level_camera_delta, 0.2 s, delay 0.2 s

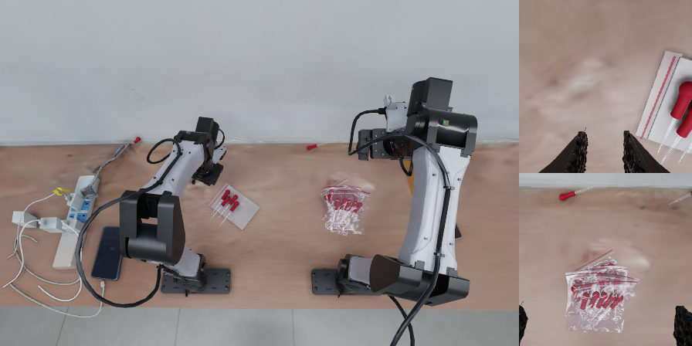R 290 557 376, -1 89 46, 100 2 0, 94. L -179 766 404, -14 98 15, 91 18 -38, 26. Camera 859, 0 88 48, 100 1 0

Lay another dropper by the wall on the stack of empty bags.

R500500500 L434484543535501504498
